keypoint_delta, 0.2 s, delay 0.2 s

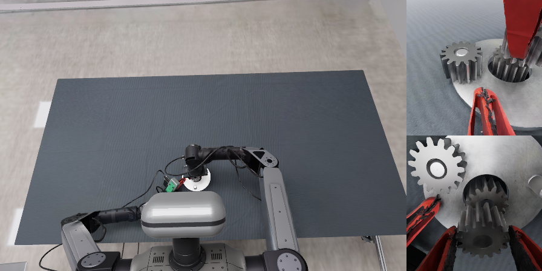R -48 1145 283, 0 99 -10, 99 1 13, 41. L -106 1190 282, 66 31 68, 71 2 -70, 0. Camera 1205, -1 92 40, 100 1 0

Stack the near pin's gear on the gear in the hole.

R498498505519500500486500501 L497507496499507500499508499
